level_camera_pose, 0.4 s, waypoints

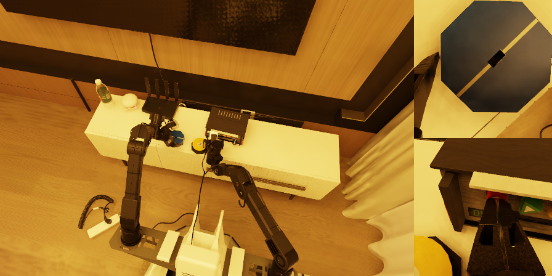R 48 1259 758, 8 26 96, 100 0 -8, 0. L -172 1287 751, 50 81 31, 54 -2 -84, 100. Camera 1320, 1 86 51, 100 -1 0
R512815439508526596600500492000 L457822438550581531554498416100

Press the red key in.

R511814437509526596600500491000 L451812434550581532555499416101
